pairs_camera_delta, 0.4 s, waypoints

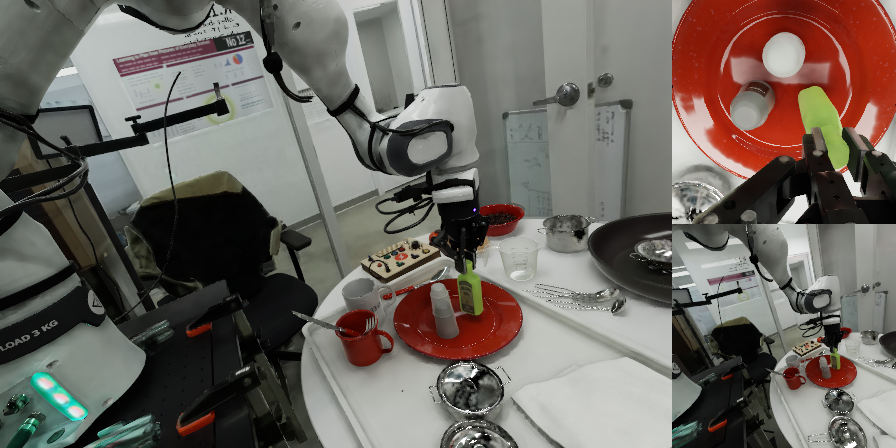R 261 82 663, 24 90 35, 88 -36 31, 19. Camera 507, -28 -90 -34

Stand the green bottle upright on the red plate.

position x=+0 y=+12 z=+3 rotation rx=+0.4 ry=+2.0 rz=-1.2 grip=-19
